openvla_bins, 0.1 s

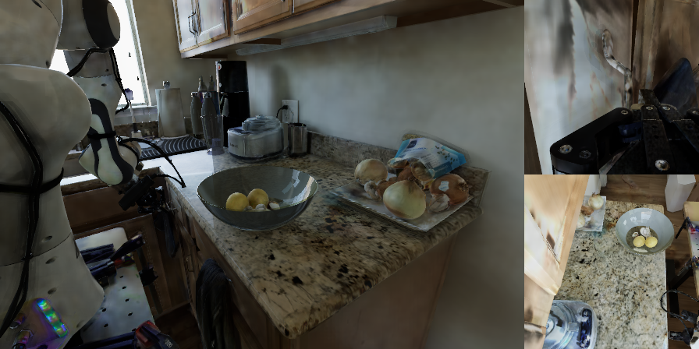R -384 142 1006, 53 63 57, -67 72 -17, 0. Camera 348, -3 -93 -36

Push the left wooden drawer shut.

128 128 128 129 128 128 0
